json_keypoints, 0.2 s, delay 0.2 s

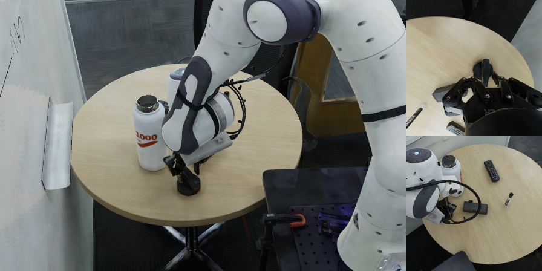R 321 396 51, 0 0 -100, -50 87 0, 50. Camera -588 398 1010, 74 -4 -67, -6 -100 -1
{"arm": {"points": [320.7, 395.8, 170.8, 338.1, 365.4, 50.8, 303.3, 425.9, 50.7]}}

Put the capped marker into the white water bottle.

{"arm": {"points": [334.6, 388.4, 216.0, 352.0, 358.3, 96.0, 317.2, 418.7, 96.0]}}
